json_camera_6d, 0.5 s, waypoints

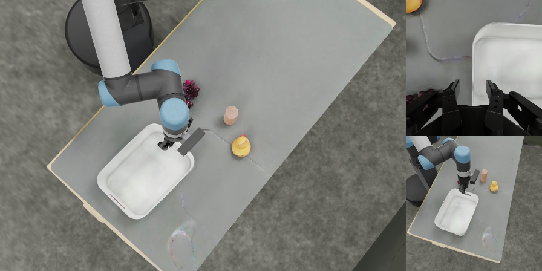R -90 8 1363, -5 23 97, -68 70 -20, 45. Camera 1461, 0 -17 -99
{"arm": {"position": [-0.090, 0.008, 1.363], "rotation": [0.730, 0.673, -0.119, -0.682, 0.703, -0.203], "gripper": 0.045}}

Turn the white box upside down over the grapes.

{"arm": {"position": [-0.092, 0.017, 1.403], "rotation": [0.730, 0.673, -0.119, -0.681, 0.703, -0.203], "gripper": 0.026}}
